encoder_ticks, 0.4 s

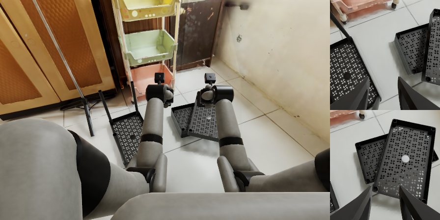R joints 0 -13 -3 -103 -9 64 4, 636 -127 363, 69 -1 -73, -3 -100 0, 35. L joints -1 -16 -6 -98 -11 62 4, 643 84 362, 69 -2 -73, -3 -100 0, 36. Torso joints 160. Base. Camera 65 60 885, 70 0 -71, 0 -100 0
2043,1904,2010,880,1947,2772,2095,35,2033,1866,1974,931,1918,2754,2096,36,160,0,0,2048

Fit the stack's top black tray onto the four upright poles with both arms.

2043,1904,2010,880,1947,2772,2095,36,2033,1866,1974,931,1918,2754,2096,36,160,19,-4,2029
